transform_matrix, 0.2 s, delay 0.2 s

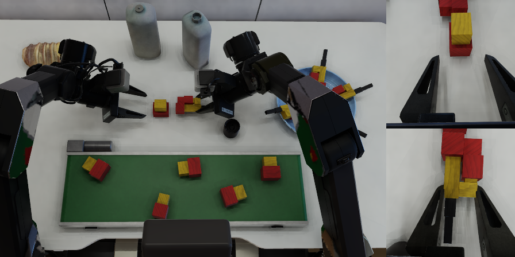R 380 -32 27, -3 69 -73, 100 5 1, 32. L 369 112 44, 1 -84 -54, -100 -1 -1, 52. Camera 1 2 865, 35 -2 -94, 0 -100 2
right matrix: -0.045 0.999 -0.030 0.380 0.726 0.053 0.686 -0.032 0.686 0.009 -0.727 0.027; gripper: 0.032
left matrix: 0.002 -1.000 0.014 0.369 -0.540 -0.013 -0.842 0.112 0.842 -0.006 -0.540 0.044; gripper: 0.052

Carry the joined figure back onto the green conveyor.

right matrix: -0.039 0.999 -0.037 0.378 0.726 0.054 0.685 -0.023 0.686 -0.001 -0.727 0.019; gripper: 0.000
left matrix: 0.008 -1.000 0.005 0.371 -0.539 -0.009 -0.842 0.085 0.842 0.004 -0.539 0.026
